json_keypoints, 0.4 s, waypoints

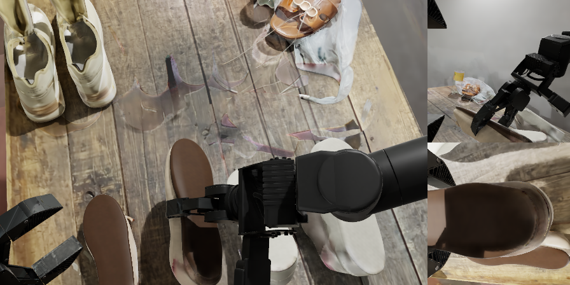R 392 85 123, 25 48 -84, 13 85 52, 74. L 373 229 299, 47 -87 -15, -25 3 -97, 108. Camera 154 94 964, 39 -9 -92, -23 -97 0
{"right": {"points": [361.2, 28.5, 224.2, 385.7, 45.7, 98.9, 397.7, 125.2, 147.3]}, "left": {"points": [316.4, 333.8, 317.3, 356.6, 231.3, 237.6, 388.7, 227.4, 361.4]}}

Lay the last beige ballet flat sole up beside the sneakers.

{"right": {"points": [337.5, 83.6, 192.7, 364.8, 70.8, 73.6, 366.3, 123.0, 80.0]}, "left": {"points": [316.4, 333.8, 317.3, 356.7, 231.3, 237.8, 388.7, 227.5, 361.2]}}
